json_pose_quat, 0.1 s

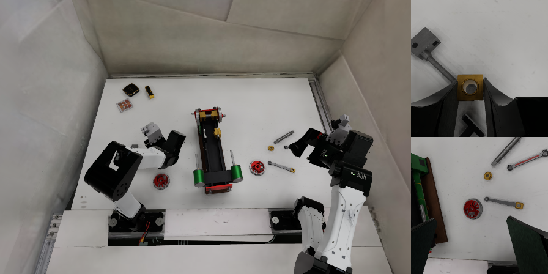R 195 -299 227, 80 17 -58, -13 -89 -44, 95. L 318 267 35, 68 56 -47, 64 -77 0, 30. Camera -178 44 953, 51 0 -86, -1 -100 0
{"right": {"position": [0.195, -0.299, 0.227], "rotation": [0.177, -0.874, 0.159, -0.423], "gripper": 0.095}, "left": {"position": [0.318, 0.267, 0.035], "rotation": [0.175, -0.807, -0.291, -0.483], "gripper": 0.030}}

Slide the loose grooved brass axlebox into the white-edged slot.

{"left": {"position": [0.331, 0.262, 0.046], "rotation": [0.145, -0.820, -0.318, -0.453], "gripper": 0.016}}
